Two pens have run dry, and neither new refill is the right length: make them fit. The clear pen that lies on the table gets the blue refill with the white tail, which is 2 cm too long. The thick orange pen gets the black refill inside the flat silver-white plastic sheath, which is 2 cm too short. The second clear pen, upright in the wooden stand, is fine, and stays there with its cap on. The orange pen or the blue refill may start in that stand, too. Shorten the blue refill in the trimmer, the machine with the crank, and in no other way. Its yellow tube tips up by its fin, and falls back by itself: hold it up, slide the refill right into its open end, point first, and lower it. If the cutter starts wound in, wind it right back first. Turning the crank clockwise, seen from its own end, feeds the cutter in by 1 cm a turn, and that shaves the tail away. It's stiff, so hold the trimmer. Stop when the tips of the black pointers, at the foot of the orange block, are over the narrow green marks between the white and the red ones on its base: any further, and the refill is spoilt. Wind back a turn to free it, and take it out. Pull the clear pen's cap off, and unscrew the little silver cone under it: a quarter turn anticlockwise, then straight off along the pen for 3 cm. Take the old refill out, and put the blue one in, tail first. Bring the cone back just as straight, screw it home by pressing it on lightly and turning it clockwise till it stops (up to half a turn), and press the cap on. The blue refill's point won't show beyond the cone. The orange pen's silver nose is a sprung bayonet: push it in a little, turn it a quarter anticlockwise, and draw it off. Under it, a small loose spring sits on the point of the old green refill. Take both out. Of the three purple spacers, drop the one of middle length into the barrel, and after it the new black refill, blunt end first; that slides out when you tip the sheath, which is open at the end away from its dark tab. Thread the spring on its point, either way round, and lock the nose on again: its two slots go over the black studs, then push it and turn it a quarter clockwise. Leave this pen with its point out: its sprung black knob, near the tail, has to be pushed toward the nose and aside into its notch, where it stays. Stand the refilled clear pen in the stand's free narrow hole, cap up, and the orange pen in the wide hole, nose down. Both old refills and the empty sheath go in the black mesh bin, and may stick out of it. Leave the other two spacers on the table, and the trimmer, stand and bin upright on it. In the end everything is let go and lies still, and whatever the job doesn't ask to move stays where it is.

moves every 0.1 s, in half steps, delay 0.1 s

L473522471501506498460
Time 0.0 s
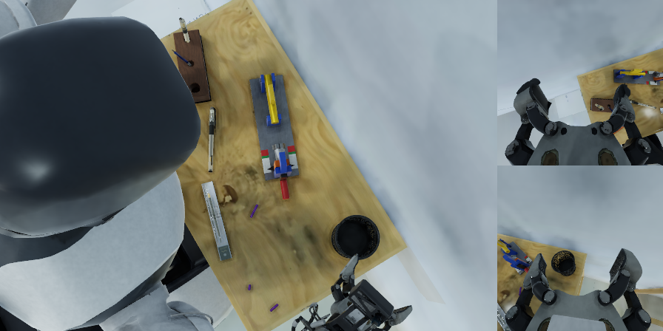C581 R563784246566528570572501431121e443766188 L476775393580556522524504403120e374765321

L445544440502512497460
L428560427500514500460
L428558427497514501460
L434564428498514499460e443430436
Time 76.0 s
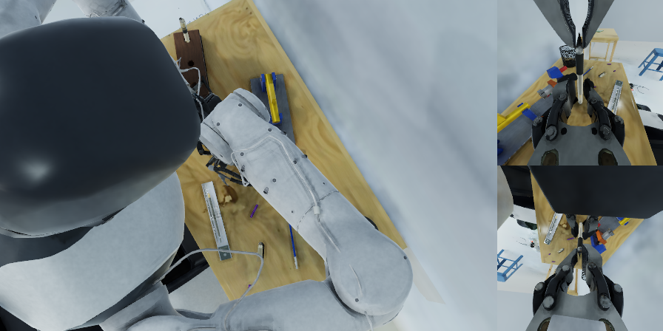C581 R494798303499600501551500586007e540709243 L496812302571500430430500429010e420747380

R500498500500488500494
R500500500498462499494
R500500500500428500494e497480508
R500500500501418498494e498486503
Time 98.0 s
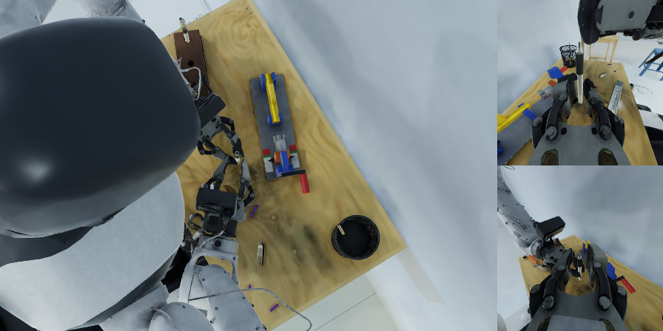C581 R494790298518498598598500482026e518747180 L496812302572500430430500428010e420747380

R507536469469472478500
R523534481467470473500
R526532485467470473500
R527532486466470472500
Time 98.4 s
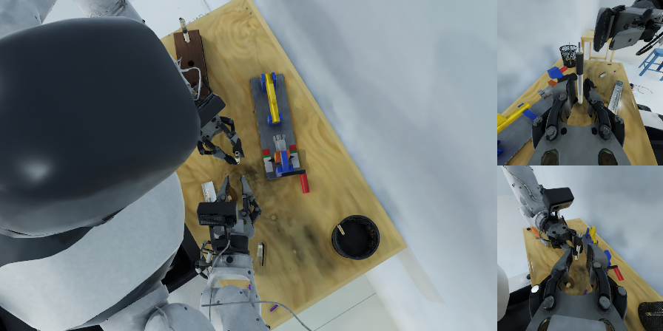C581 R495799292497521598598482507026e521736174 L496812302572500430430500428010e420747380

R527532486466470472500
R526532485469470471500
R525532487469470471500
R526534488467470473500
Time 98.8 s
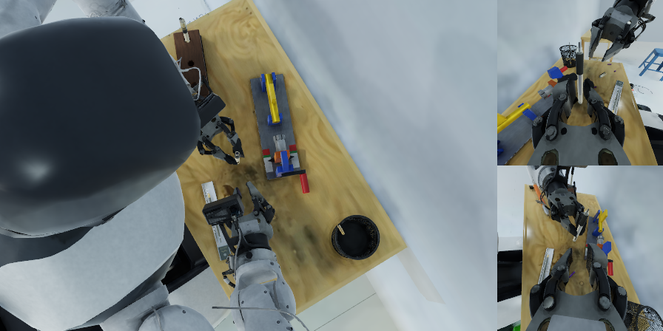C581 R498808288482548586588468536026e523729173 L496812302572500430430500428010e420747380

R525532490469470474500
R525532490469470474500
R525534490467468473500
R527534491467468473500
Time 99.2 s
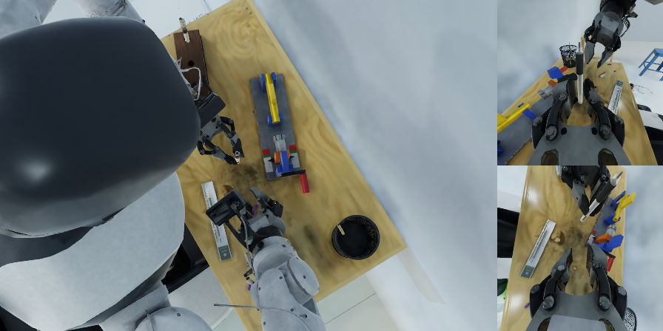C581 R502817284476572565570466563026e527728177 L496812302572500430430500428010e420747380

R527534491467468473500e524514541
R525534490467468473500e524518545
R520534491469470474500
R521536489469468474500
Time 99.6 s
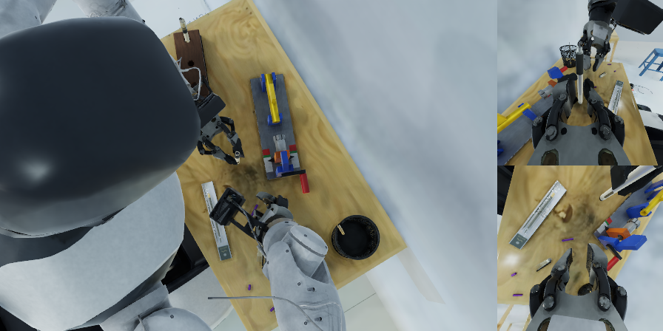C581 R507825280480590539546474585026e532730187 L496812302572500430430500428010e420747380

R521536489466468474500
R519536488468470476500
R516534489470468477500
R515530488472474480500
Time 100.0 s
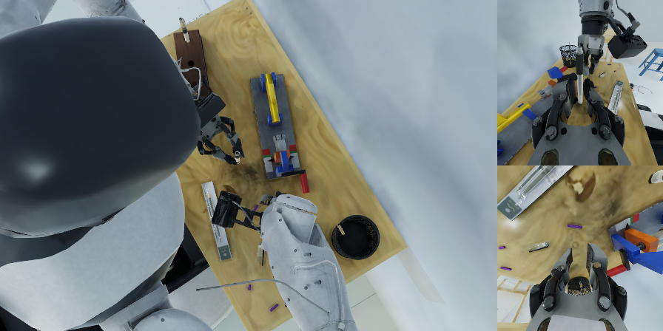C581 R512833276492599512521490597026e537732201 L496812302572500430430500428010e420747380

R513524494479480485500e520488574
R508516495486486489500e519476561
R512508496491490492500
R506504499496496495500
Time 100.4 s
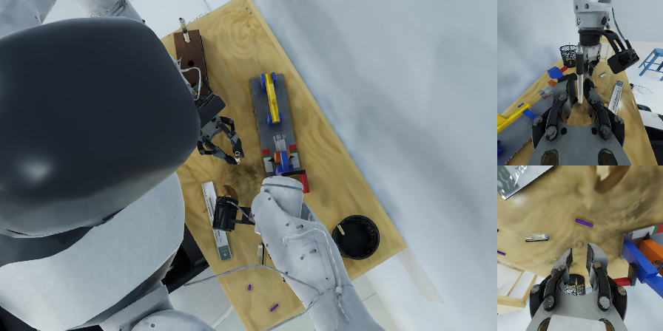C581 R513836275499600500510500600026e540732212 L496812302572500430430500428010e420747380

hold
hold
hold
hold
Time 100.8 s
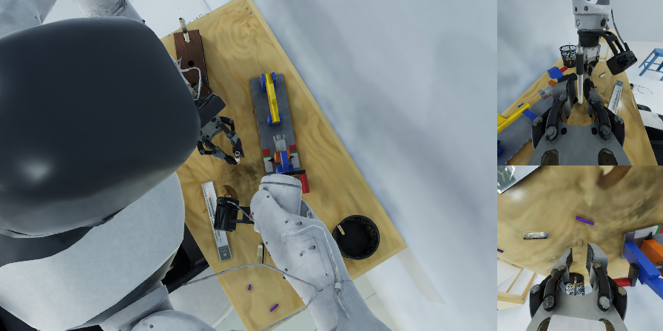C581 R514836275500600500510500600026e540732214 L496812302572500430430500428010e420747380

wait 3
R500514500
R500528500
R501528498
R501518498e506488525
R501508498e508482521
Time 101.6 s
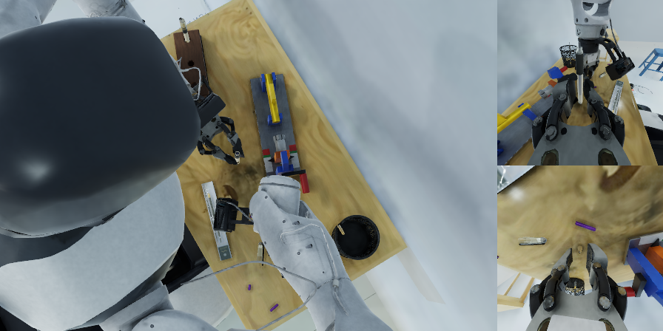C581 R513841275499600500510500599026e540733215 L496812302572500430430500428010e420747380

R507500500
R504500500
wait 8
R500500500500500500494
R500500500500500500494
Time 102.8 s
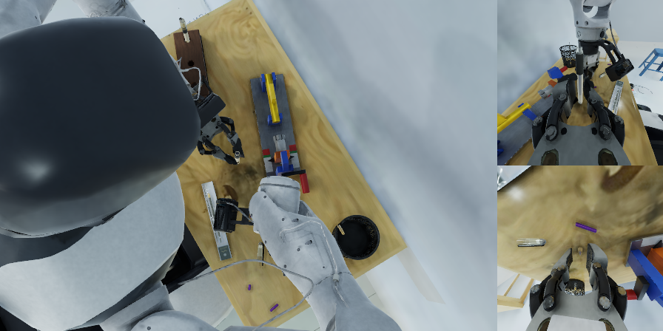C581 R514841275500600500510500600024e540731217 L496812302572500430430500428010e420747380

R500500500500500500488
R500500500500500500489
R500500500500500500491
R500500500500500500493
